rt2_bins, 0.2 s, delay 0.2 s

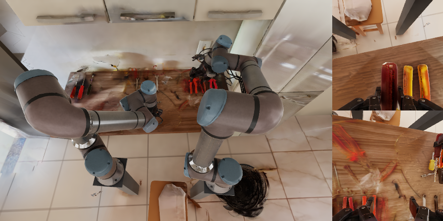R 542 -167 202, -4 32 -95, -9 94 32, 67. L 350 99 60, 1 0 -100, 12 99 0, 32. Camera -188 -22 1047, 51 3 -86, 6 -100 0

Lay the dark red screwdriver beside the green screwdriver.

0 128 128 128 128 128 128 63 154 164 138 128 129 136 255
